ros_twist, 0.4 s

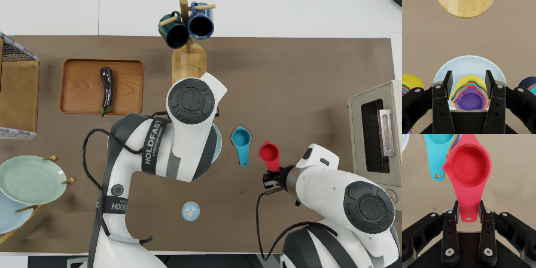R 414 -237 113, 8 3 -100, 27 -96 -1, 35. L 590 16 123, 14 2 -99, 8 -100 -1, 50. Camera 461 -5 753, 11 0 -99, 0 -100 0

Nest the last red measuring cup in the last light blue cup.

right_twist: {linear: {x: 0.049, y: 0.087, z: 0.001}, angular: {x: -0.02, y: 0.08, z: -0.15}}
right_gripper: {position: 0.000}
left_twist: {linear: {x: 0.000, y: 0.000, z: 0.000}, angular: {x: 0.00, y: 0.00, z: 0.00}}
left_gripper: {position: 0.049}
